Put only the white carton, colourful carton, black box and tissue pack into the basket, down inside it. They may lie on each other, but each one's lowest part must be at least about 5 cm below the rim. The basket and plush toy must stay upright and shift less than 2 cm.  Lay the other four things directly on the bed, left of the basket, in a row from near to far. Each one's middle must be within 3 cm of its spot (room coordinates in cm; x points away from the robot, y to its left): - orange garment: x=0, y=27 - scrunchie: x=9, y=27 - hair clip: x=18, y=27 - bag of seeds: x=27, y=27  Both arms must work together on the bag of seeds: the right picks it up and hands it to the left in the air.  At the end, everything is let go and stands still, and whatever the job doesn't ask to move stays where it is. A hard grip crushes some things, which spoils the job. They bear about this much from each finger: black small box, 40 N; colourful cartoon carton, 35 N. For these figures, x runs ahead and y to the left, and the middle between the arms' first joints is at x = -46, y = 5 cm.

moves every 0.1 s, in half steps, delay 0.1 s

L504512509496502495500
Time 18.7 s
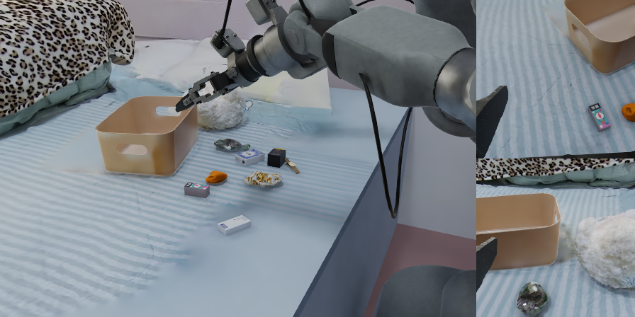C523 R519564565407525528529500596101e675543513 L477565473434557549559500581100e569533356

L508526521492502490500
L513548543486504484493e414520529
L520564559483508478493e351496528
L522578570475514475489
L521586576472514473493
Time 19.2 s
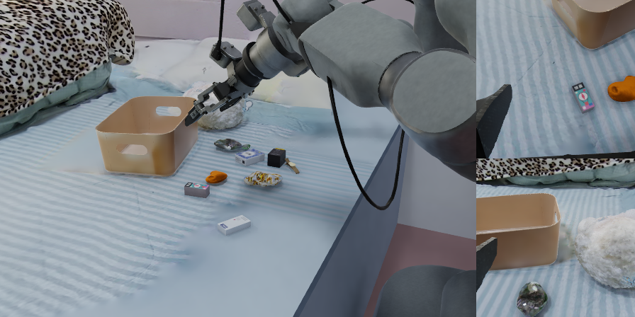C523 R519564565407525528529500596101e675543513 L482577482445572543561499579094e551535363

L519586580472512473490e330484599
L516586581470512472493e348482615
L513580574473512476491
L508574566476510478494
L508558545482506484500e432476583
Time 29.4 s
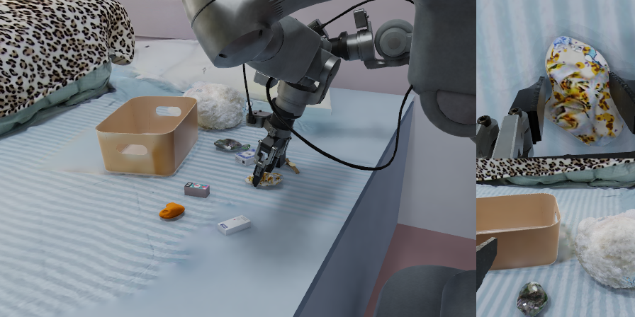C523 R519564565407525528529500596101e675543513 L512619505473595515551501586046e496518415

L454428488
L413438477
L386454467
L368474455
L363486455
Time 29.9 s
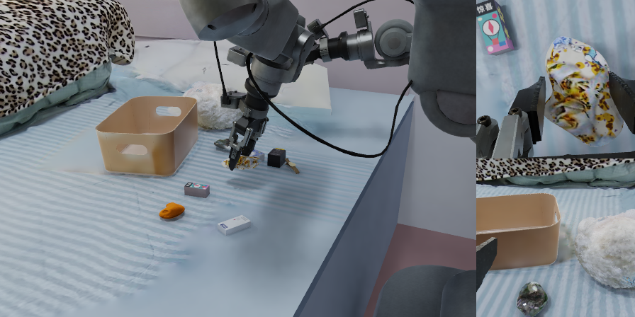C523 R519564565407525528529500596101e675543513 L495608500474595515552500586046e493508405

L362494452
L360492453
L360496453
L360498453e506484471
L371518453e505494484
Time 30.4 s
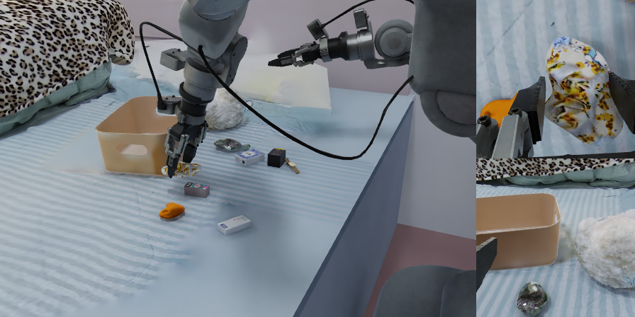C523 R519564565407525528529500596101e675543513 L464607489474595516552500585046e493500394

L383534458
L428550467
L461554480
L490546494
L496532495
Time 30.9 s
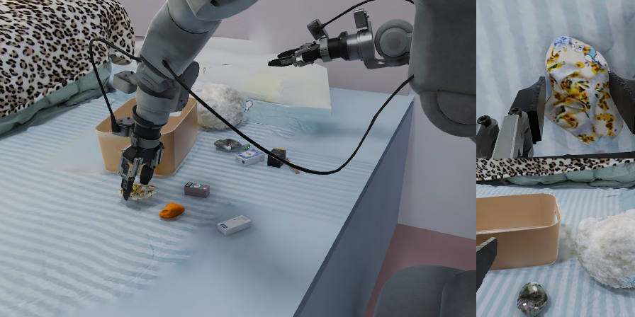C523 R519564565407525528529500596101e675543513 L445617483473595515551501586046e493501395

L498514496e495490508
Le495486504
hold
hold
hold
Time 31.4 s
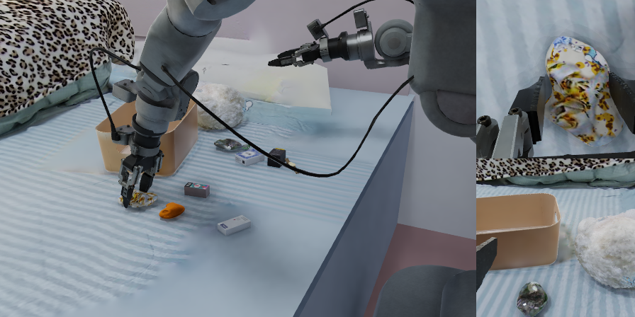C523 R519564565407525528529500596101e675543513 L445620482473595515551501586046e493501397

L498498499500500500521
L498498499500500500521
L498498499500500500518
L499496502502500501506
L499482502e493476500
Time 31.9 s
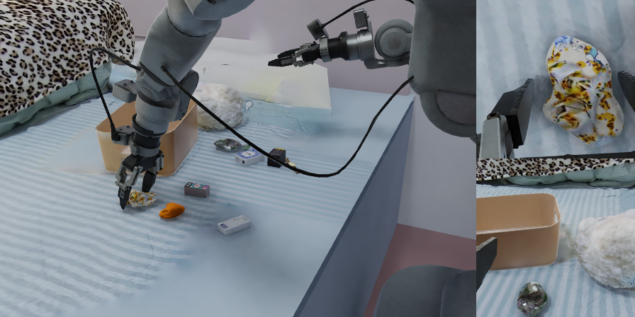C523 R519564565407525528529500596101e675543513 L445620482473595515551501586065e493501397

L500468500e492468497
L512444507502506501500
L528430512502510501500
L566436529503516502495
L596448546505522503495
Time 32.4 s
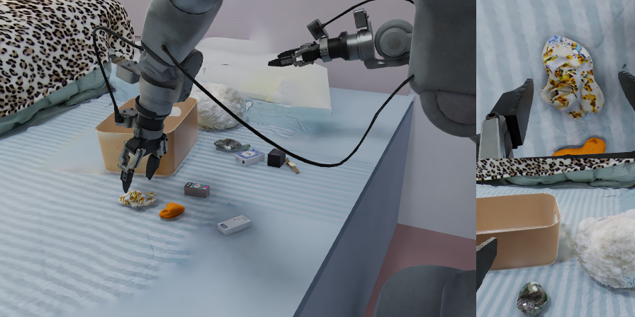C523 R519564565407525528529500596101e675543513 L448609483473595517554501584065e492494394

L622472554507526504491
L625488552507526504494
L635500548506526501491
L634502550505528503493
L634502553505528503490
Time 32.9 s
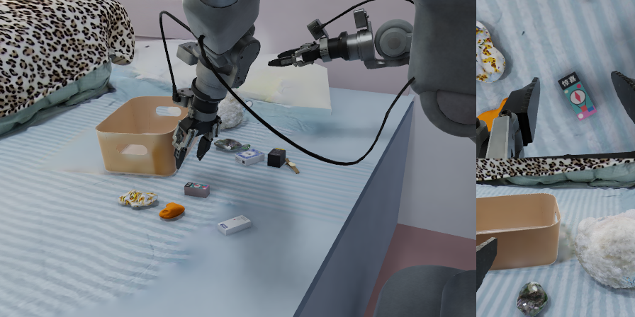C523 R519564565407525528529500596101e675543513 L473604494473593526569500573055e493494392

L635502551504526500493
L634500550504526500491
L634500550505526503494e503548537
L632500549505526503491e507556542
L638502550507526500493
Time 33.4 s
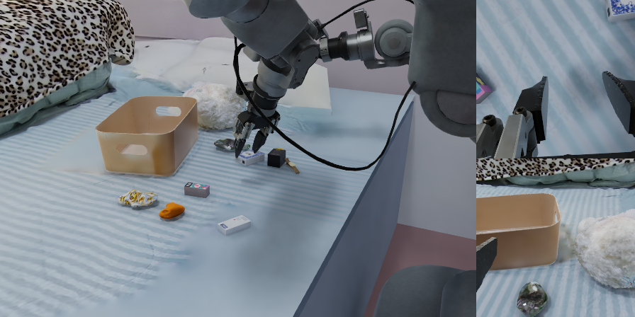C523 R519564565407525528529500596101e675543513 L507604508476590536584501554041e492502402

L621498547506524501492
L614500540503522502495
L583500530504516500500
L558500520503512499500e511530524
L525502509e507520507
